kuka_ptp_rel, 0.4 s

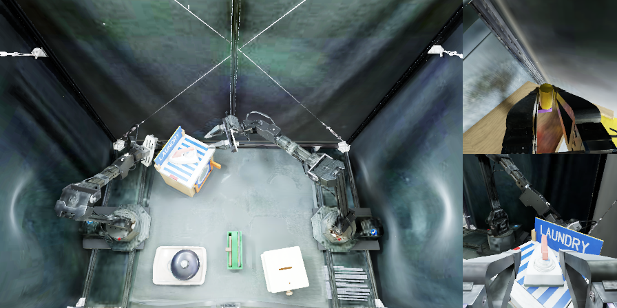R joints -45 30 -21 86 58 -97, 296 97 292, -25 96 -16, 97 25 2, 42. L joints 79 -9 51 -98 17 21, 366 323 117, 65 -45 -61, 52 -32 79, 15. Camera -219 12 1231, 44 -1 -90, 1 -100 1

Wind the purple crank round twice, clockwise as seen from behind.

R: GRIP(42.2)
L: PTP_REL {A1 2.19, A2 -5.88, A3 4.24, A4 6.43, A5 1.54, A6 -5.61}
L: GRIP(0.0)
